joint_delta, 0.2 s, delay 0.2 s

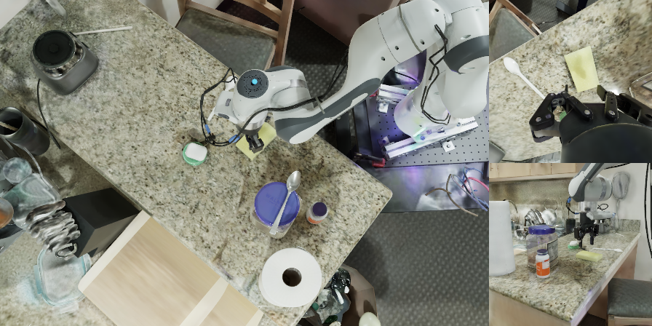R joints 9 8 2 -118 1 128 -14, 573 115 61, 3 1 -100, -40 92 0, 70. Camera 601 573 1401, -1 -27 -96, -100 4 0

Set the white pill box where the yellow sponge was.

R521610479672498421734499
